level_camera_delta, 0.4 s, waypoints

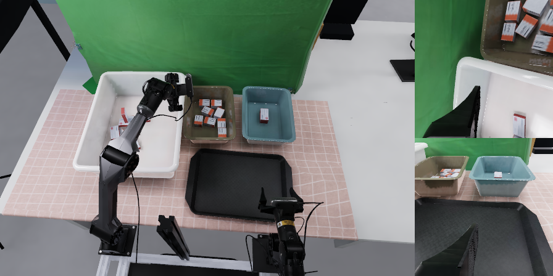R 260 890 298, 1 31 95, 100 -1 0, 100. L -116 804 683, 16 80 58, 11 57 -81, 92. Camera 1029, 1 86 51, 100 -1 0

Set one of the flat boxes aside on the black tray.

R500500500 L333527471480481521501
